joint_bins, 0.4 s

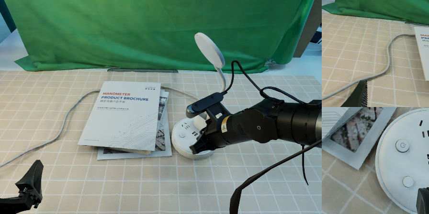R joints 34 93 -51 1 23 -3, 311 -86 75, 40 28 -88, 58 -81 0, 0. L joints 2 -2 2 -3 16 -3, 180 312 142, 97 8 -24, 11 -99 11, 100. Camera 7 32 514, 69 -2 -72, 1 -100 3

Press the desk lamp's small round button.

131 145 115 128 130 129 0 128 128 128 128 128 128 255
